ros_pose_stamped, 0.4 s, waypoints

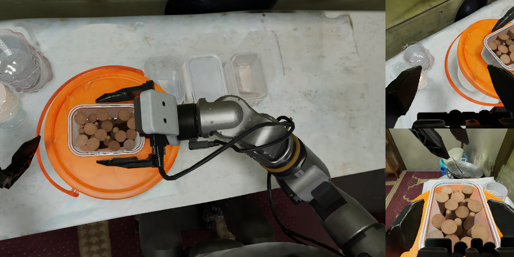R 232 224 251, -3 94 -34, 100 3 -1, 82. L 232 346 279, 69 -38 -62, -47 -88 2, 82. Camera 153 199 704, 17 -21 -96, -4 -98 21
right_pose: {position: {x: 0.2316, y: 0.2242, z: 0.2513}, orientation: {x: -0.572, y: -0.587, z: -0.396, w: 0.414}}
right_gripper: {position: 0.0818}
left_pose: {position: {x: 0.2324, y: 0.3463, z: 0.2789}, orientation: {x: 0.873, y: -0.216, z: 0.423, w: 0.113}}
left_gripper: {position: 0.0818}

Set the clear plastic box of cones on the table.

right_pose: {position: {x: 0.2323, y: 0.2239, z: 0.2463}, orientation: {x: -0.575, y: -0.588, z: -0.396, w: 0.410}}
